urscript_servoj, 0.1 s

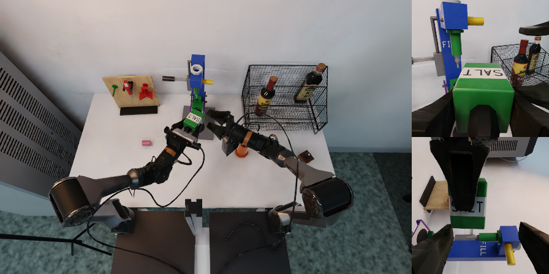R joints 19 83 -36 -53 -56 -56, 303 -30 292, 50 87 0, -1 1 100, 80. L joints -52 81 -31 -30 -46 18, 302 35 266, 87 -50 -7, -50 -87 -1, 50. Camera -110 0 965, 46 -2 -89, 0 -100 2
servoj([0.3284, 1.4494, -0.6334, -0.9174, -0.9775, -0.9765]) # right
rq_move(51) # right
servoj([-0.9162, 1.4062, -0.5432, -0.5260, -0.8009, 0.3131]) # left
rq_move(127) # left

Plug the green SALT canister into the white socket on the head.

servoj([-0.9163, 1.4031, -0.5710, -0.5123, -0.8323, 0.3210]) # left
rq_move(163) # left
